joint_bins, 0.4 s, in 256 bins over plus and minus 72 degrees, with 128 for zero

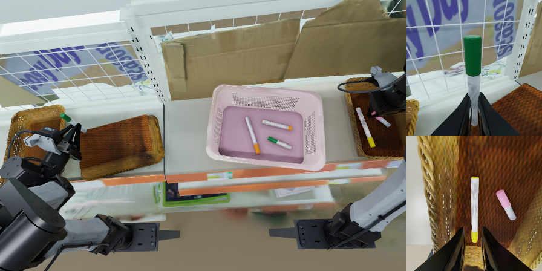R joints -26 115 93 -70 0 -31, 339 -474 78, -2 1 -100, 9 -100 -1, 24. L joints 50 88 20 57 66 12, 308 438 149, 96 -29 -7, -29 -96 -4, 12. Camera 10 11 760, 38 6 -92, -2 -100 -7

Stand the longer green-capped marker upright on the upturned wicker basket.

128 128 128 128 128 128 63 128 128 128 127 128 129 0
